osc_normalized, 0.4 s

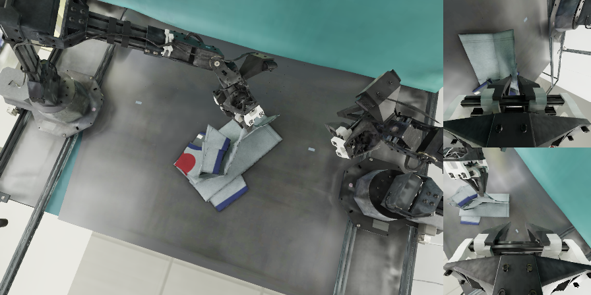R 106 -254 212, 34 52 -79, 85 -53 1, 36. L 58 -63 131, -33 -52 -79, -44 -65 61, 11. Camera -167 -59 804, 22 6 -97, 29 -96 1

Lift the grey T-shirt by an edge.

[0.000, 0.000, 0.000, 0.000, 0.000, 0.000, 0.08, 0.157, 0.255, 0.110, -0.144, 0.092, 0.004, 1.00]
